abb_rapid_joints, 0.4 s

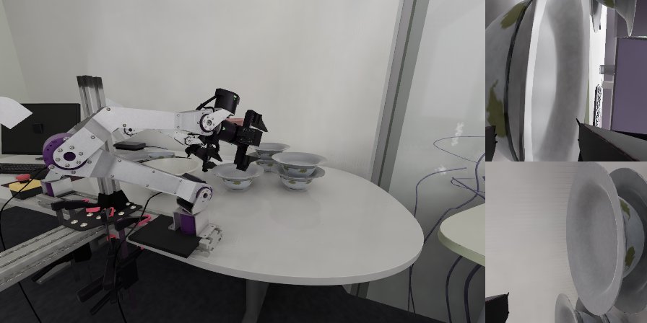R joints -25 31 25 -13 1 90, 242 -405 231, 85 -40 -35, -32 14 -94, 89. L joints -32 153 123 -20 66 -43, 415 -152 89, -24 -92 -31, -8 -30 95, 39. Camera -372 -583 348, 90 36 -27, 37 -93 0
T_ROB_R: MoveAbsJ [-24.8,31.1,25.1,-13.3,0.7,90.3], vmax, fine, tool0;
T_ROB_R: g_MoveTo 88.9;
T_ROB_L: MoveAbsJ [-31.7,153.4,123.4,-20.1,65.9,-42.5], vmax, fine, tool0;
T_ROB_L: g_MoveTo 39.4;

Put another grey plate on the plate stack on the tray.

T_ROB_R: g_MoveTo 89.0;
T_ROB_L: MoveAbsJ [-32.4,154.8,124.2,-18.1,65.7,-44.0], vmax, fine, tool0;
T_ROB_L: g_MoveTo 0.0;
